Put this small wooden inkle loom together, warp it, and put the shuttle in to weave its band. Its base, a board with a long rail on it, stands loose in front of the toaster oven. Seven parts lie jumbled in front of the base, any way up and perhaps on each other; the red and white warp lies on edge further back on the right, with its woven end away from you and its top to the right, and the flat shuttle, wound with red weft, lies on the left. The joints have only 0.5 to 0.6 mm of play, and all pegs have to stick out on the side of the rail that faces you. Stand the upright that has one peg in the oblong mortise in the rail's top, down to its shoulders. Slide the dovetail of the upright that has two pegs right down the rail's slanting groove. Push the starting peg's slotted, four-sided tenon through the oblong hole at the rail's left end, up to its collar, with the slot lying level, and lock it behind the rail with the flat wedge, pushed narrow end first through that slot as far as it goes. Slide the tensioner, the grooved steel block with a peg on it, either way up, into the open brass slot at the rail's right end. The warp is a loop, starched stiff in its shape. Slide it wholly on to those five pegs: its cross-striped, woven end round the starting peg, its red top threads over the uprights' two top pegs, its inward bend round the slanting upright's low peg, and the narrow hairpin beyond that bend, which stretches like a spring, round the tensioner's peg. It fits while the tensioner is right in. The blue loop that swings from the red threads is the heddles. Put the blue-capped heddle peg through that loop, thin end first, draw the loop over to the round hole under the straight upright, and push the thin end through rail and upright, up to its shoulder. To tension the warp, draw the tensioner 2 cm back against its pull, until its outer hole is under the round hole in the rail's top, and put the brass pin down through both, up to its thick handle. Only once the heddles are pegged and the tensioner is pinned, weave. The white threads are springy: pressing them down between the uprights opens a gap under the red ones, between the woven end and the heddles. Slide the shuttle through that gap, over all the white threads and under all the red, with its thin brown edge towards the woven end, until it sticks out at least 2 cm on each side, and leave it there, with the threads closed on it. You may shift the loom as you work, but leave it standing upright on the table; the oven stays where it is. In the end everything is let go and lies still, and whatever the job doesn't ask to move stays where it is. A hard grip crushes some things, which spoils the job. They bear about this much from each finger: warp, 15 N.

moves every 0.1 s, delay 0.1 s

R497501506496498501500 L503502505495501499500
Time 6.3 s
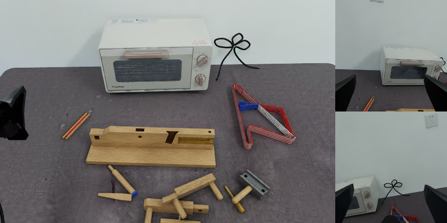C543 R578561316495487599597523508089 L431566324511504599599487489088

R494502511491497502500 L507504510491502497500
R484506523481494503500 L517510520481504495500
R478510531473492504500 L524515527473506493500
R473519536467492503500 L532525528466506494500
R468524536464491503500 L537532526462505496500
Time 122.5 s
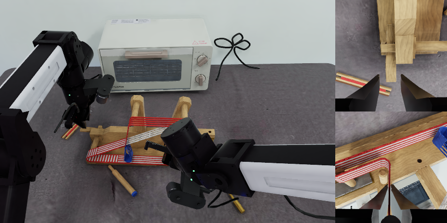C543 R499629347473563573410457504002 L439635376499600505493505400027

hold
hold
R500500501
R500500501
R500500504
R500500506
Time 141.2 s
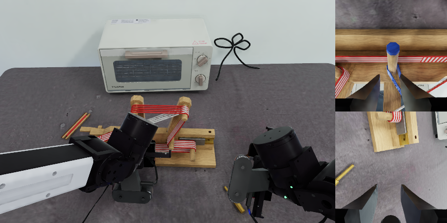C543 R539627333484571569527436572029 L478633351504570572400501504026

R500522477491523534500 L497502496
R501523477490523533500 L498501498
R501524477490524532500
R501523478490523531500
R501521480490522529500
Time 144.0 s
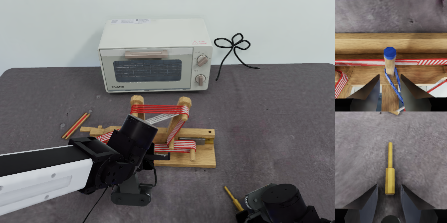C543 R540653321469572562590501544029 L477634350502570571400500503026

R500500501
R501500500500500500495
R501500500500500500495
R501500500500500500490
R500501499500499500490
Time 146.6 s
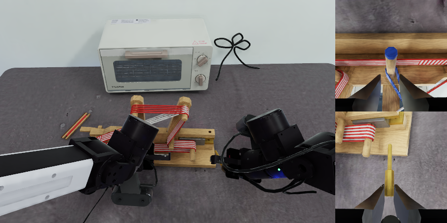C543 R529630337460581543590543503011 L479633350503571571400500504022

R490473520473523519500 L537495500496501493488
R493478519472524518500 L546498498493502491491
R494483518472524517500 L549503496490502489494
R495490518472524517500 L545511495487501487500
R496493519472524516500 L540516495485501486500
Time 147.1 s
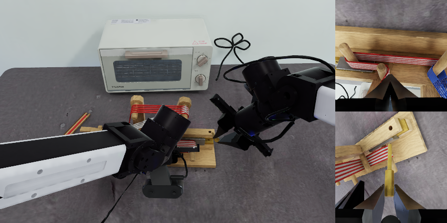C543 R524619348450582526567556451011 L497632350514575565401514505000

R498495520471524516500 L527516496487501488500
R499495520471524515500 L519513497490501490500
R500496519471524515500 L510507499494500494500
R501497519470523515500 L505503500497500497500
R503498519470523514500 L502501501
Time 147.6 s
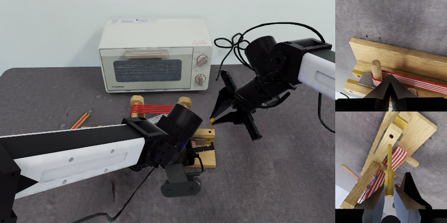C543 R523615361437577511524533409011 L507637349525581553404528503000

R504499517470522513500 L502501500
R503501512475517511500 L502501500
R502504508481513508500 L502501500
R501506503488507504500
R500505500494503502500
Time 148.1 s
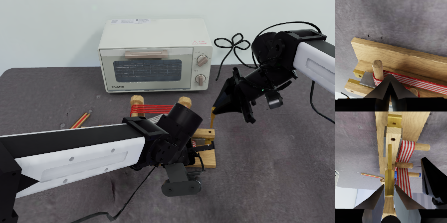C543 R525616367429571505498504400011 L507637350526581553404529503000

R499504498497501502500
R499503499
hold
hold
hold
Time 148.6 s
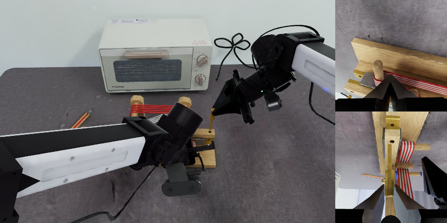C543 R525617367428570504496502400011 L507637350526581552404529503000

R500502498498501501500 L501503502
R500503498498502501500 L502506504
R500504499 L504509506
R500502500 L505508507
R500501500 L505507507
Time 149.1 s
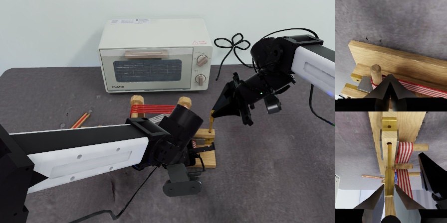C543 R525618367428569503495499400011 L508641351526582552404529502000

R501501500 L504505506
R501502500 L504505505
R501504500 L504505505
R501503499499500500500 L503504504
R501503499499500499500 L502501502
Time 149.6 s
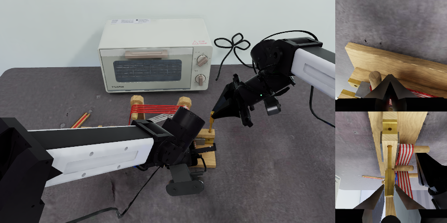C543 R525620367428569503495499400011 L510644353526582552404529502000

R502505498498500498500 L501499501
R502505499
R502504499
R502504499
R502504499
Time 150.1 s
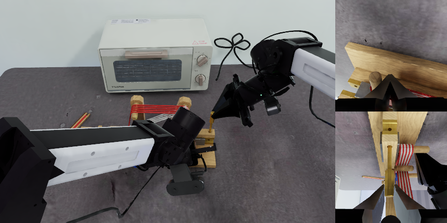C543 R525620367428569503495499400011 L510644353526581552404529502000

R502504499
R502504499
R502504499
R502503500
R501502500
R501502500
R501502500
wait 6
L502500500
L505500500
L508500500
L510500499
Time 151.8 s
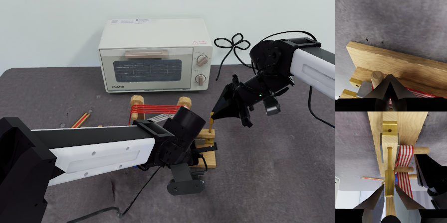C543 R525620367428569503495499400011 L511644354527581552404529503000

L508501498
L510500498
L512500498
L513500497
L512499497
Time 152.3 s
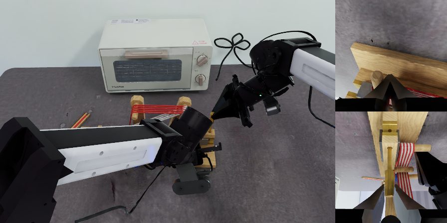C543 R525620367428569503495499400011 L513644354525581553404528502000

L512499497
L510500497
L508500497
L507500497
L507500497
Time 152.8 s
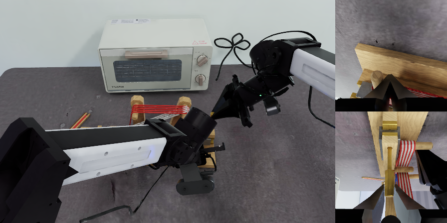C543 R525620367428569503495499400011 L514644354524581553404528502000

L507500498
L506500498
L504500498
L503500498
L503500498
L502500498
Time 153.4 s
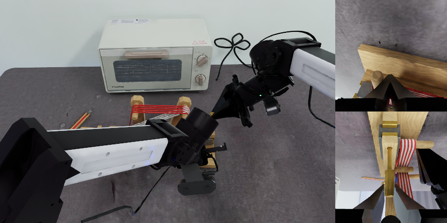C543 R525620367428569503495499400011 L516644354525581553404529502000

hold
hold
hold
R499504500501500501508
R498507501 L499500500
R496503502502500503500
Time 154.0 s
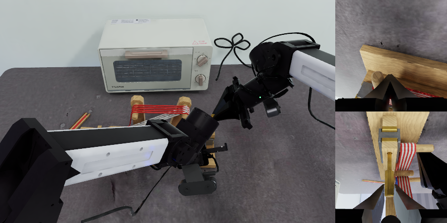C543 R526622367429571503494499400012 L516644354526581553404529502000

R495501501502499503500
R496502500
R496503500
R496504500
R496503500 L498499501
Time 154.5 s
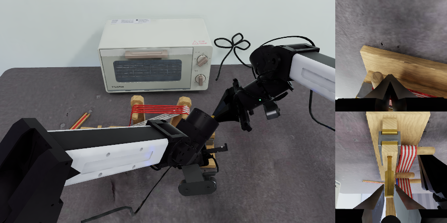C543 R526624367429570504494499400012 L516644353526581552404529503000

R496502500 L498500501
R496502500 L498500501
R496503500 L497500501
R496503500 L497500501
R496503500 L498499501
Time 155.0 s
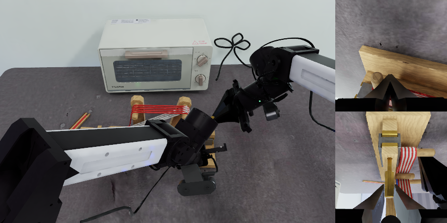C543 R526624367428570504494499400012 L515644353526581552404529502000

R496503500 L498499501
R496502500 L498499501
R496501500 L498499501
R496500500 L498499502
R496499500 L498499502
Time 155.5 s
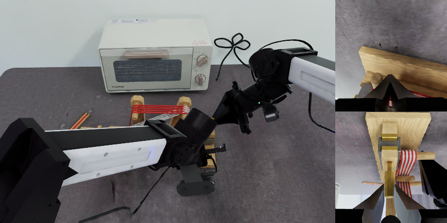C543 R526626367429570504494499400012 L515644353527581552405530503000

R496499500 L498500502
R496498500 L499499502
R497497500 L499499502
R497495500 L498499502
R497496500 L499499502
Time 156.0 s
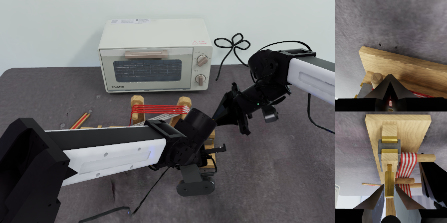C543 R525627367429570503494499400012 L515644353527581552404530503000

R497496500 L499500502
R497496500
R497496500
R498497500
R498497500
R498497500
R498497500
R499500500500500501500
R501504501500500500500
R500505501
R499506500
R500507500
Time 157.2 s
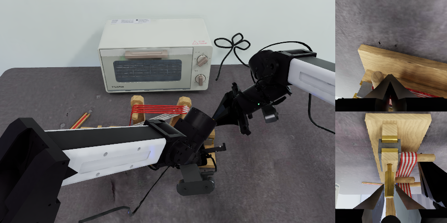C543 R525627367428569503494499400012 L515644353526581552404529502000

R501508499
R502508500
R503509500499501497500
R503510501499501496500
R502511501499501496500
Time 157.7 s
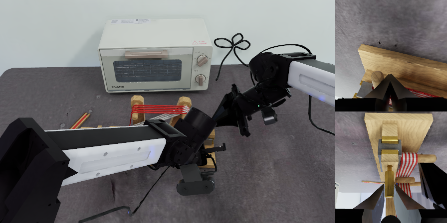C543 R525627367427568503494499400012 L515644353526581552404529502000

R502511501499501496500
R502511501500501496500
R503509501500501496500
R503508501500501496500
R503507501500501496500
R503507501500501496500
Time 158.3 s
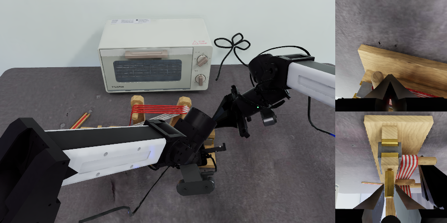C543 R525629367427568503494499400012 L515644353526581552404529502000

R502506501500501497500
R502505501
R502505501
R502504501
R502503501
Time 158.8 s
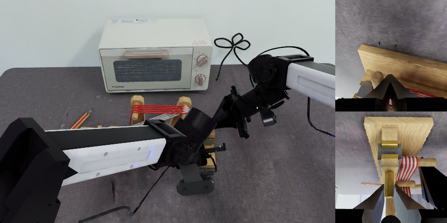C543 R525629367427569503494499400012 L515644353526581552404529502000

R502503501
R502503501
R502502501
R502502501
R502502501
R502502501
R502502501
R502502501
R502502501
R502502501
R501501500500500499514 L498498498
R500500500499500500513 L497496497
R498495498498499504507 L492490492500499499500
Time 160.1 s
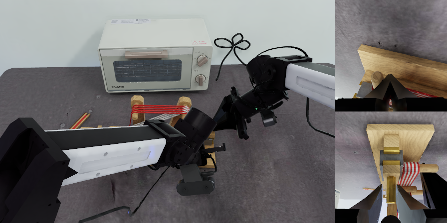C543 R526632368431573505493500400020 L515644353526581552404529502000

R495488496498499507500 L489483488500498499500
R498483496499498507500 L482481479497491494540
R502479495499498507500 L476482470494485490540
R503478495499498507500 L468489462490477485528
R502478494499498507500 L463494458489472481509
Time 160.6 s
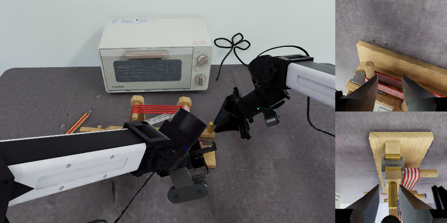C543 R529632368433574504492499400023 L505636342526581552409539485039

R497480495500498507500 L461500462488468480500
R494482495500498508500 L461502469488467479500
R494483496500498508500 L460503488488467478500
R493484496500498508500 L458504503488467478500
R493484496500498508500 L458504514489468478500
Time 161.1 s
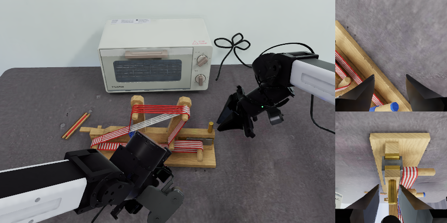C543 R530630368433574504492499400023 L487637330525583550439554442040

R493484496500498507500 L458503517490469477500
R495487496499499506500 L458502517491469477500
R497492497499499504500 L458501515491469476500
R498496499 L458500511492470476500
R499498500 L458500509493470476500
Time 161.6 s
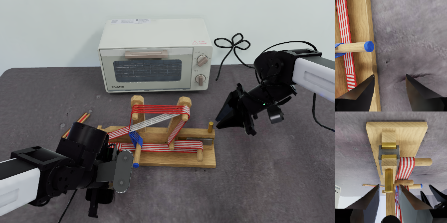C543 R529626367429570503494498400023 L461640338526582551503552415040

L459499508494470476500
L460498508495470475500
L465495517496472476500
L469493527496475478500
L473493541497478480500
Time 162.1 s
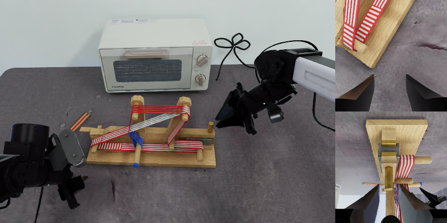C543 R529626367428570503494498400023 L440641344527578556558534426040

L474494549498479481500
L472499551498480482500
L469502549498480482500
L468505545498481483500
L468506541499483484500
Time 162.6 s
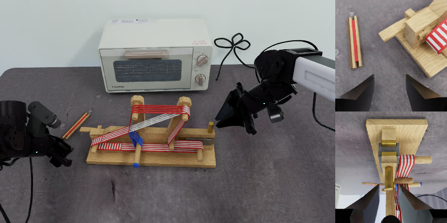C543 R529626367428570503494498400023 L425643364528574561584513447040

L476505530500488488500
L483503520500492492500
L494499511501496495500
L499497505501498498500
L502496502
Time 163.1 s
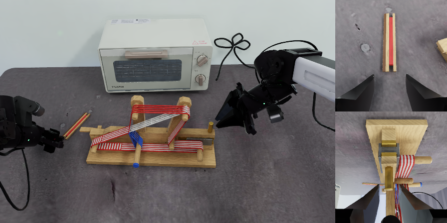C543 R529626367428570503494498400023 L415647373527572564592499461040

L501496502
L501496502
L501496502
L501496502
L501497502
L500497501
L500498501
hold
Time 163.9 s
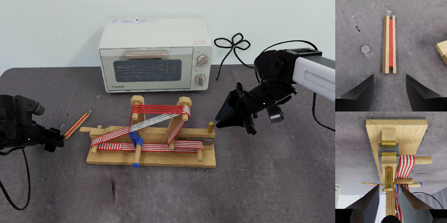C543 R529626367428570503494498400023 L415646374527571564592500461040

hold
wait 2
L501504503
L502509507501501499500
L505516512
L507521515
